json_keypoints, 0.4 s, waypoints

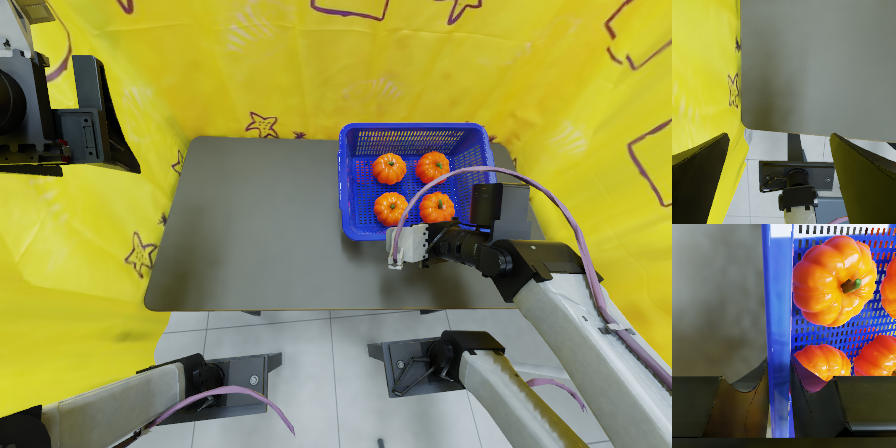R 247 -221 85, 51 34 -79, 85 -2 53, 14. L 276 275 317, 50 2 -86, 1 -100 -1, 87. Camera 59 7 564, 42 -8 -90, -9 -100 5
{"right": {"points": [186.7, -262.0, 179.9, 232.9, -220.5, 75.8, 262.0, -221.3, 94.1]}, "left": {"points": [215.8, 272.7, 420.7, 276.9, 221.3, 316.4, 275.6, 328.3, 317.8]}}

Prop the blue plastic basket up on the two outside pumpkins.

{"right": {"points": [181.5, -259.7, 163.5, 229.1, -218.4, 60.9, 246.5, -218.8, 70.7]}, "left": {"points": [215.8, 272.7, 420.9, 277.0, 221.3, 316.7, 275.7, 328.2, 318.1]}}
